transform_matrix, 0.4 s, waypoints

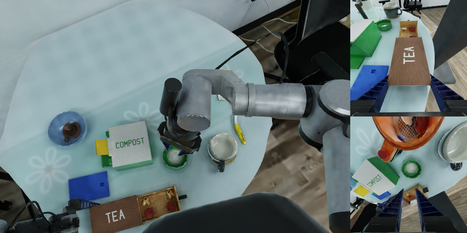R 334 -34 130, -4 16 -99, -59 -80 -10, 34. L 195 238 21, 2 -82 -57, -100 -3 0, 92. Camera 148 7 867, 37 -9 -92, -23 -97 0
right matrix: 0.807 -0.590 -0.038 0.334 -0.578 -0.801 0.157 -0.034 -0.123 -0.104 -0.987 0.130; gripper: 0.034
left matrix: 0.019 -1.000 0.025 0.195 -0.571 -0.031 -0.820 0.238 0.821 0.001 -0.571 0.021; gripper: 0.092

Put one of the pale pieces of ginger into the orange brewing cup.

right matrix: 0.859 -0.494 -0.137 0.227 -0.394 -0.807 0.440 0.059 -0.328 -0.324 -0.888 0.063; gripper: 0.033
left matrix: 0.019 -0.999 0.025 0.195 -0.572 -0.032 -0.820 0.237 0.820 0.001 -0.572 0.021; gripper: 0.079
